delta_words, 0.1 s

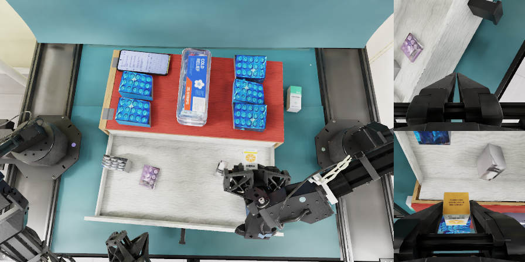R 144 670 91, 2 86 50, -100 1 3, 34. L -139 758 -90, 35 73 59, 43 43 -79, 0. Camera 806, 1 96 28, 100 -1 0

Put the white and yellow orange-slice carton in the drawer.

R left 29 up 2 near 10 cw 2 tipleft 1 close 20 L right 0 tipaway 0
